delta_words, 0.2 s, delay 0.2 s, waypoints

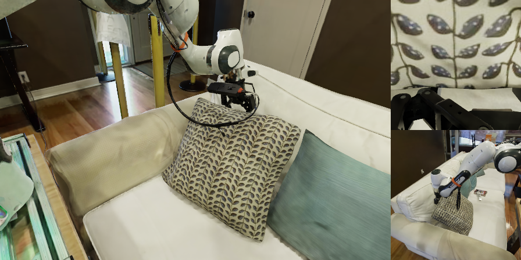R 208 462 794, 26 96 -4, -70 22 68, 89. Camera 848, 3 56 83, 100 -5 0

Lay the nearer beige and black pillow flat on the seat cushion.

R left 45 down 4 near 29 tipnear 2 cw 2 tipleft 2
